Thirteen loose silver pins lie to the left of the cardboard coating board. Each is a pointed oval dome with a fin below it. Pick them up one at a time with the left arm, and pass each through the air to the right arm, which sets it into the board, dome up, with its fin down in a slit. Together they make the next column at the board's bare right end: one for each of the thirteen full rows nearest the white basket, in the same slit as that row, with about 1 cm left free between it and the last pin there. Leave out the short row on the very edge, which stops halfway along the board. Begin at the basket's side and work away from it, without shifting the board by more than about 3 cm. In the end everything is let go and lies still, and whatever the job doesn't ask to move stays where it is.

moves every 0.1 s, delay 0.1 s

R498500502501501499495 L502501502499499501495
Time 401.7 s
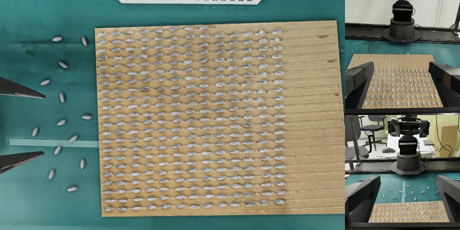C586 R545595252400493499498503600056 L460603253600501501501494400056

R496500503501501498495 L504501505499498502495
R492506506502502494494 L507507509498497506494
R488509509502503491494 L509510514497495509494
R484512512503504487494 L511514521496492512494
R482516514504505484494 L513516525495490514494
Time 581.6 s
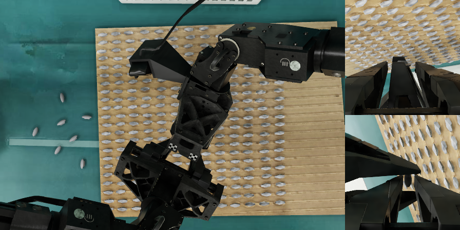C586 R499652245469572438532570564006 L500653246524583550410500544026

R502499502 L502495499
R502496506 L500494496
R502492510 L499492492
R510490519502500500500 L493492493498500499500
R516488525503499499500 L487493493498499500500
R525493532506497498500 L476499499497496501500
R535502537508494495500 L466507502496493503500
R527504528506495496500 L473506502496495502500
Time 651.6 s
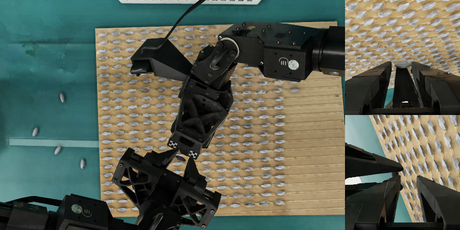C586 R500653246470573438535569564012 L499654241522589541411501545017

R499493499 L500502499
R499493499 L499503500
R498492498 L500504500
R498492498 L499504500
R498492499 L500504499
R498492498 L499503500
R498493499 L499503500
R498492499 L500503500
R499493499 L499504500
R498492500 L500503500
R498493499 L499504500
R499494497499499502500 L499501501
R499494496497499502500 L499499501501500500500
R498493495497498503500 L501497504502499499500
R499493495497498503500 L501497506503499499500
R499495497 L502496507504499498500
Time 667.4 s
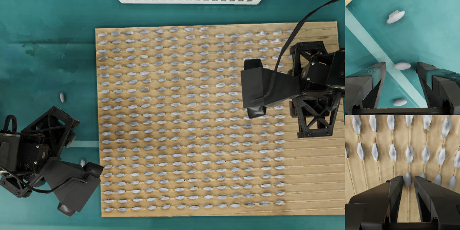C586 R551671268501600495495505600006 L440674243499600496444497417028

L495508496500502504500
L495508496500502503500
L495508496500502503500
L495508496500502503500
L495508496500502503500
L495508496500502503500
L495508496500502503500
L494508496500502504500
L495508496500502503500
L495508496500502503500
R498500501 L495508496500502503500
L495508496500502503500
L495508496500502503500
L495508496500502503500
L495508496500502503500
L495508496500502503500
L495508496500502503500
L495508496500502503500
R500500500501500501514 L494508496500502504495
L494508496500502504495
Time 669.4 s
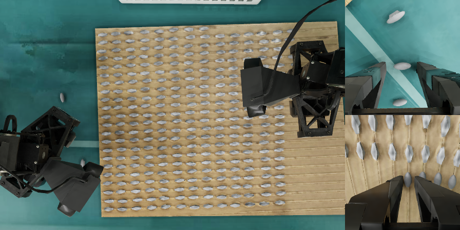C586 R551671268501600494496506600008 L440674243500600496444497417028

R500500499500500500496 L494508495500502504494
R502500499500500500494 L494508495500502504494
L494508495500503504494
L494508495500502503494
L494508494500502503494
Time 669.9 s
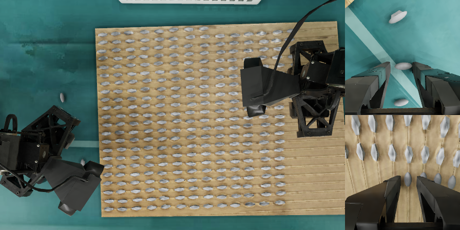C586 R551671268501600494496506600011 L441674243500600497444497417018

L494508494500502503494
L494508494500503504495
L494508495500502504495
L493508495500502504507
L493508494500503504500
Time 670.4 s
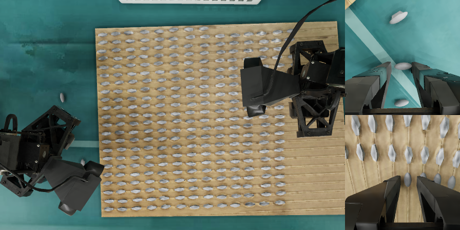C586 R551671268501600494496506600011 L441674243500600497444497417017

L494505495500502503500
L495503495499502502500
L495503495499517502500
L495504496499532501500
L495505496499540501500
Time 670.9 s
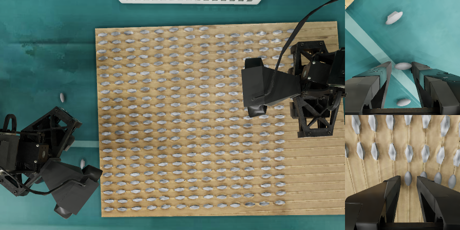C586 R551671268501600494496506600011 L441673243500600496435497424017

L494505496500542501500
L495505496500527502500
L494505497500512503500
L495505496500504503514
L495505496500502503512
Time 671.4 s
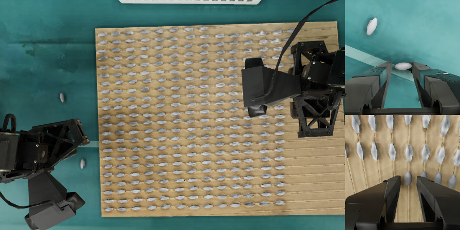C586 R551671268501600494496506600011 L441673243500600496410498456019

L496505496500502502507
L495505496500502503500
L495506496500502503500
L496505496500502502500
L495499496
L496494495499502500500
L496495496
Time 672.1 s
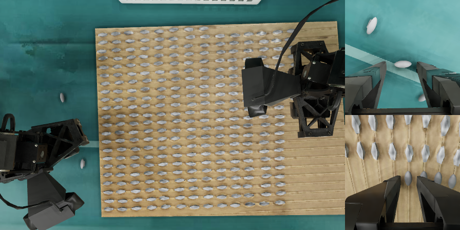C586 R551671268501600494496506600011 L441672243501600496410499456029

L496497496
L495499496500502502500
L495500496500481502500
L496502495499461503500
L495505495499450505500
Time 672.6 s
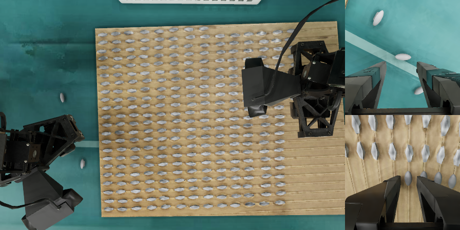C586 R551671268501600494496506600011 L441669243503600496419500442029

L495506495499449505500
L496505495499449505500
L495506495499449505500
L496506495499449505500
L496505496499448505500
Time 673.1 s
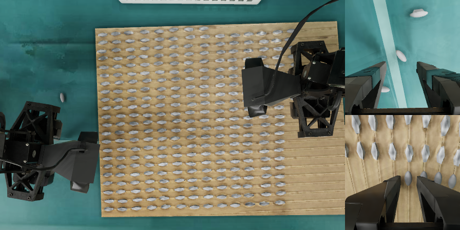C586 R551671268501600494496506600011 L440669243503600496493496400029

L495506496499448505500
L496506496499448505500
L496506496499448505500
L496505497499448505500
L497505496499449505500
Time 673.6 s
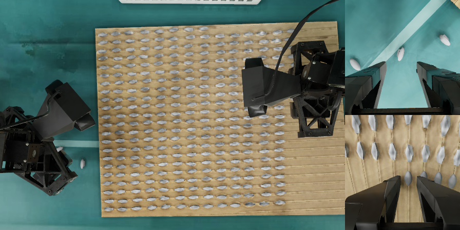C586 R551671268501600494496506600011 L440669242503600496573495432029

L496506496499448505500
L496506496499448505500
L495506497499449505500
L494507496498468504500
L493507495498487504500
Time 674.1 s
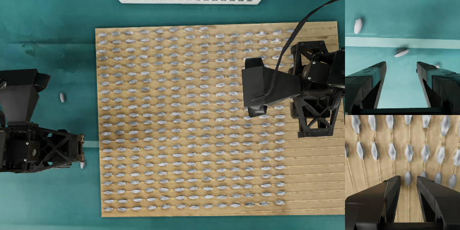C586 R551671268501600494496506600011 L441669242503600495600497509029

L492508495495495503500
L491509495493495503500
L491509497489491501500
L491508497487489500500
L491508498486488499500
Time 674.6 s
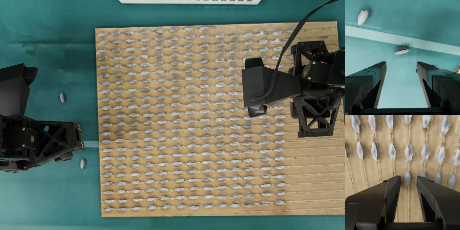C586 R551671268501600494496506600011 L441669241507599485597498525029

L491508496485488499500
L491508496487489500500
L492508495488490500500
L491508494491495501500
L491508494494497501500
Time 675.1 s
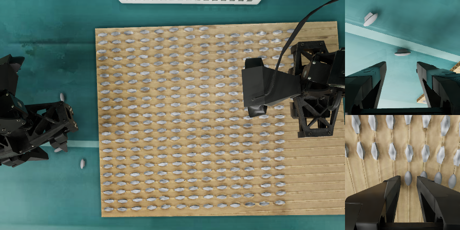C586 R551671268501600494496506600011 L441669242517593469591498542029

L492507494497499502500
L492507494498500503500
L494506494499501503500
L495505494499502503500
L494506495499502504500
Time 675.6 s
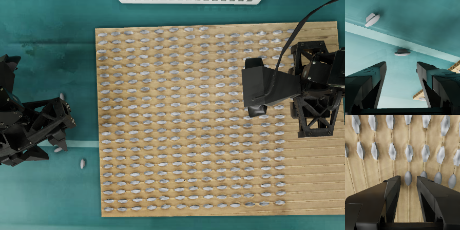C586 R551671268501600494496506600011 L441669242520592467589497545029

L495506494499502504500
L495506494499502504500
L495506494498502503500
L495506494498502503500
L495506494499502504500
L495506494499502504500
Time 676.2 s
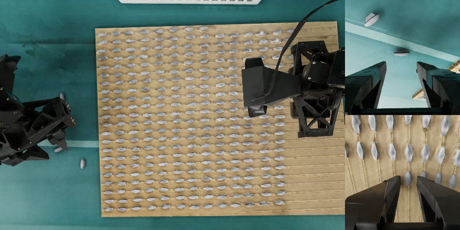C586 R551671268501600494496506600011 L441669242520592467589497546029

L495506494499502503500
L495506494499502503500
L495506494499502503500
L494506494499503504500
L495506494499503503500
L495506493499503503500
L495506494499502503500
L495506493499502503500
L495506494499502503500
L495505494499502503500
L495506493498503504500
L494506493499502504500
L495506494499502503500
L496506494499502503500
